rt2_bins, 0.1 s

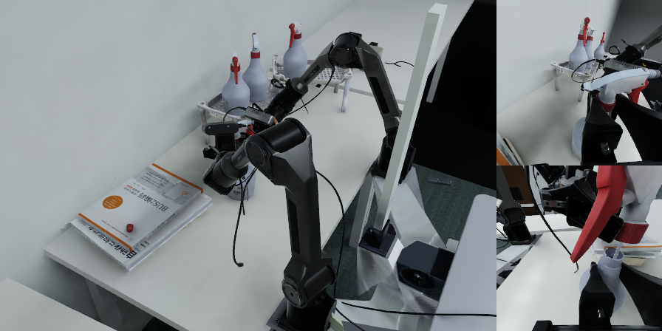R 340 2 121, 5 96 -28, 100 -5 0, 35. L 343 15 185, 41 -89 -20, -89 -44 12, 30. Camera -174 795 834, 41 -67 -62, -85 -52 0

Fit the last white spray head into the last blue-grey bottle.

0 128 128 128 128 128 128 255 128 128 126 125 129 129 184
